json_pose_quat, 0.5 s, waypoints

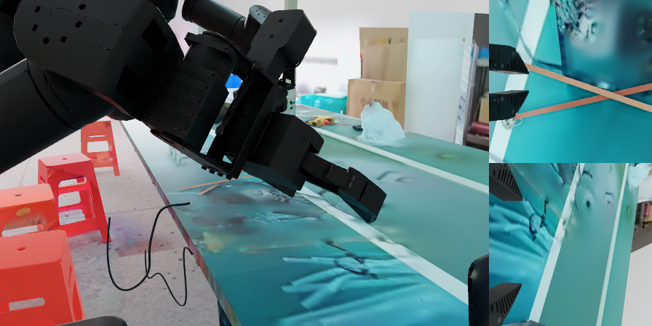R 366 -451 154, 74 30 -60, 37 -93 -1, 108. L 533 144 65, 9 18 -98, -37 92 14, 24. Camera 85 -878 340, 34 91 -26, 94 -35 0
{"right": {"position": [0.366, -0.451, 0.154], "rotation": [0.088, -0.880, -0.168, -0.436], "gripper": 0.108}, "left": {"position": [0.533, 0.144, 0.065], "rotation": [0.062, -0.183, 0.978, 0.083], "gripper": 0.024}}

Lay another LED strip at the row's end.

{"left": {"position": [0.505, 0.115, 0.061], "rotation": [0.062, -0.021, 0.990, 0.124]}}
